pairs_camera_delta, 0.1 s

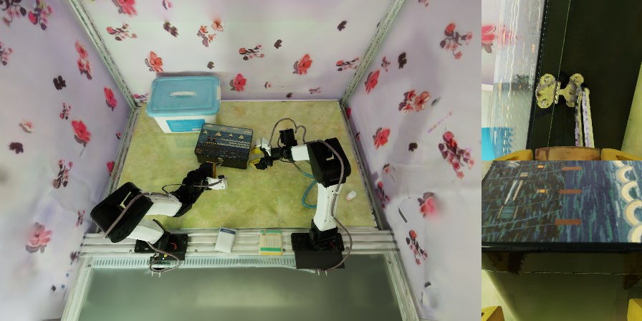R 54 -14 1046, -93 13 35, 7 -85 52, 56. L -119 32 979, 38 -55 75, 9 82 56, 29. Camera 950, 0 -50 -87

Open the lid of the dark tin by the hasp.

R: position x=-15 y=+8 z=-17 rotation rx=+0.0 ry=-4.8 rz=-2.4 grip=+1 | L: position x=+27 y=+16 z=-4 rotation rx=+3.7 ry=+5.4 rz=+12.1 grip=-10
